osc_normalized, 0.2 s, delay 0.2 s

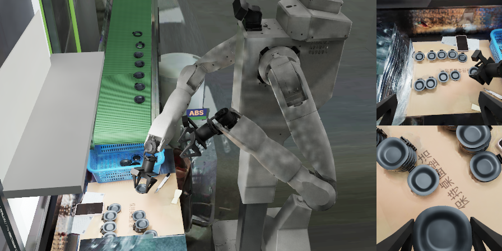R 572 72 111, 31 44 -84, 81 -59 -1, 61. L 383 241 474, 79 1 -61, 1 -100 -1, 89. Base. Head -6 61. Camera 435 1464 1418, -5 -82 -56, -100 6 0

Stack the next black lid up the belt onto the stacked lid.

[0.041, 0.025, -0.065, -0.011, -0.006, -0.013, -0.22, 0.000, 0.000, 0.000, 0.000, 0.000, 0.000, -0.98, 0.000, 0.000, 0.000, 0.000, 0.000]
